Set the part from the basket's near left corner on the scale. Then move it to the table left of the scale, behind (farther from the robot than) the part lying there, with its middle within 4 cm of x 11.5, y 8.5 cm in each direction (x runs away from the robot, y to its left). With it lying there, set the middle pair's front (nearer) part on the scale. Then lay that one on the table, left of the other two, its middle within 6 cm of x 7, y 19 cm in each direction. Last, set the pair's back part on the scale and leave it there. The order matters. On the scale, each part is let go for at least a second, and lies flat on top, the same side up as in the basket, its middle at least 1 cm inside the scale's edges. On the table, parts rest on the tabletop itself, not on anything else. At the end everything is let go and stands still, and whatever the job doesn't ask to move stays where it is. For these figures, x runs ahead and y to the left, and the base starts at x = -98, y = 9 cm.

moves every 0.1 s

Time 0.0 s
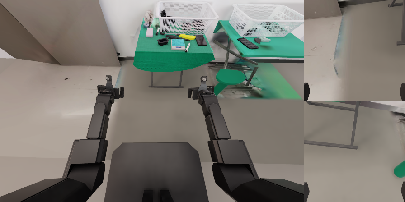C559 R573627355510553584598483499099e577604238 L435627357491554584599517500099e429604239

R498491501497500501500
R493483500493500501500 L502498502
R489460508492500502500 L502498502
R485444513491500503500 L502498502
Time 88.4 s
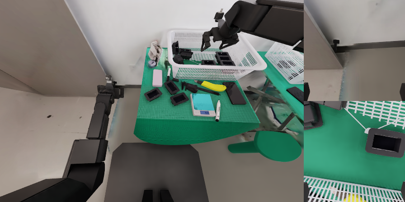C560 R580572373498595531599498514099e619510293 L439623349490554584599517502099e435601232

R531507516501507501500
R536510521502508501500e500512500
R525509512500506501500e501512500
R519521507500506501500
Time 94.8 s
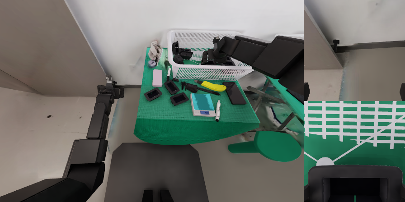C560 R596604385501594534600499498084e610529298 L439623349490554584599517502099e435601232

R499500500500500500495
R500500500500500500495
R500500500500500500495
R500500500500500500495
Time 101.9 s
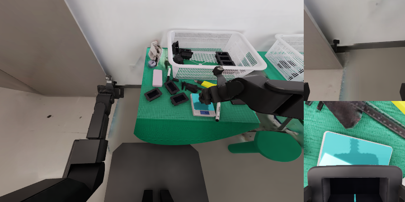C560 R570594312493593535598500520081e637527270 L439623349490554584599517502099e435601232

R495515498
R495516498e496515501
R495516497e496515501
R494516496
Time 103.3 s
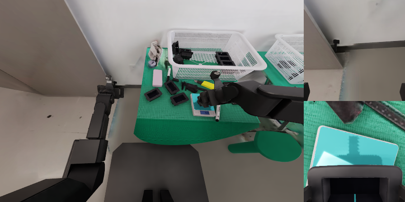C560 R570599311494594534598499520081e637530270 L439623349490554584599517502099e435601232

R494506499
R496504499
R498503499
R498503499
R498503499
R498503499
R498503499
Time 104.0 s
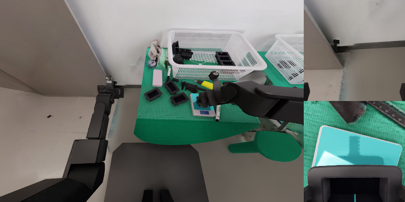C560 R569600311493594534598500520081e636531270 L439623349490554584599517502099e435601232

R498503499499500500519
R499503498499500500519
R500503498499500500511
R502501499
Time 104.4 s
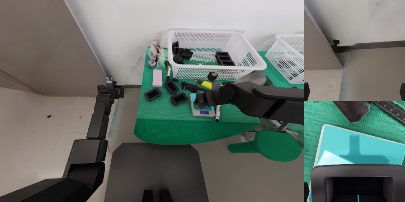C560 R569601311493594533598500521099e636531271 L439623349490554584599517502099e435601232

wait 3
R502491499
R502482500
R501467499
R500452500503499500500
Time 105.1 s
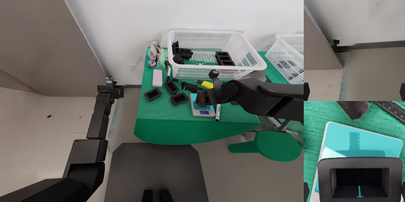C560 R568597310494595530598500521099e636530271 L439623349490554584599517502099e435601232

R503448492504499501500
R507449485504500501500
R506456481
R504460484
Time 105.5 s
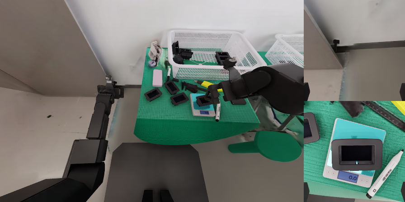C560 R570578304493595532598500521099e639520268 L439624349490554584599517502099e435601232

R503476491
R503488497e504499493
R503495499e502502496
R502497500
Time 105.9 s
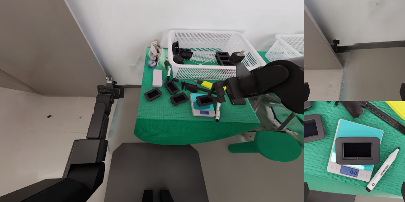C560 R570573303492594534598500522099e640518266 L439624349490554584599517502099e435601232

R503499498
R503499497
R503499498
R503499498
R503499498
R503499498
R503499498
R503499498
R502499498
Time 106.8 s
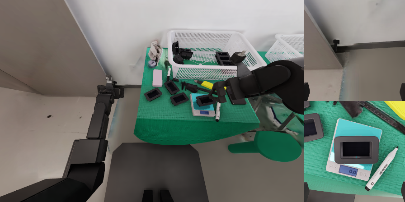C560 R570573303493594534598500521099e641518265 L439624349490554584599517502099e435601232

hold
hold
hold
hold
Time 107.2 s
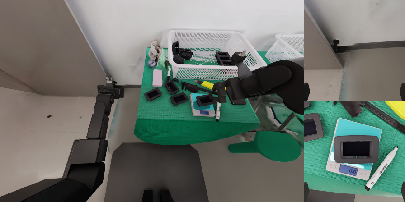C560 R570573303493594534598500521099e641518265 L439624349490554584599517502099e435601232

hold
hold
hold
hold
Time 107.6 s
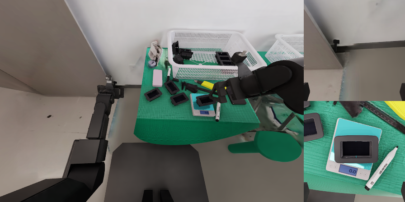C560 R570573303493594534598500521099e641518265 L439624349490554584599517502099e435601232

hold
hold
hold
hold
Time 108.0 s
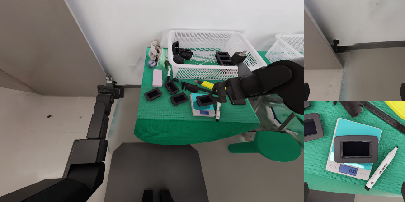C560 R570573303493594534598500521099e641518265 L439624349490554584599517502099e435601232

done
